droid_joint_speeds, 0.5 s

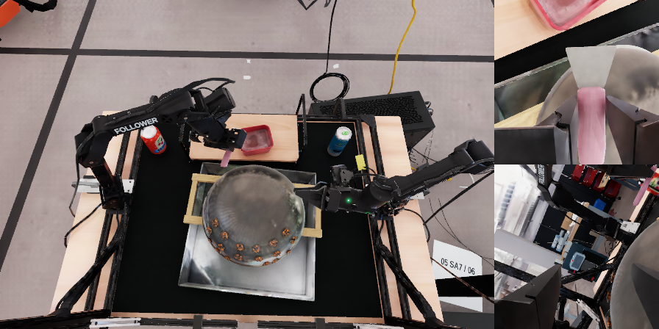R joints 22 50 28 23 32 63, -39 -132 287, 16 99 1, 46 -7 -89, 51. L joints 21 102 101 -67 11 -51, 118 64 221, -3 -43 -90, -34 -85 41, 19. Camera -294 -9 1026, 40 2 -91, 3 -100 -1

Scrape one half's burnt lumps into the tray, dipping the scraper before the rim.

[0.00, 0.00, 0.00, 0.00, 0.00, 0.00, 0.38, -0.26, -0.03, 0.14, -0.01, -0.08, -0.94, 1.00]
